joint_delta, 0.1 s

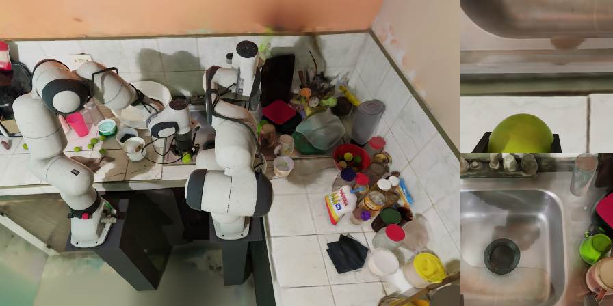R joints -6 -63 -6 -161 0 126 -10, 354 -359 409, 49 0 -87, -1 -100 0, 88. L joints -28 11 -29 -141 11 150 -66, 254 -101 90, 1 0 -100, -2 -100 0, 44. Camera -599 -267 1189, 62 -3 -78, -5 -100 0

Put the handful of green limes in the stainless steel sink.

L495523502520512497477460
